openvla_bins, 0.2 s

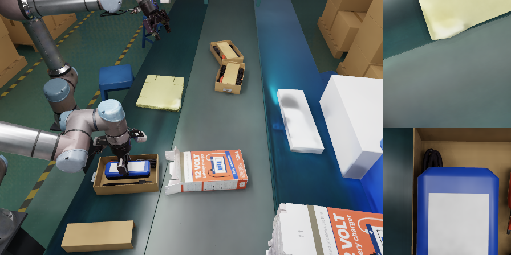R -259 158 1014, 0 70 71, -8 -71 70, 64. L -126 -427 1180, 44 78 45, 47 -62 62, 87. Camera 961, 0 -70 -71

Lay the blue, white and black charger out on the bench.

117 133 97 128 128 128 68 128 128 128 128 128 128 255
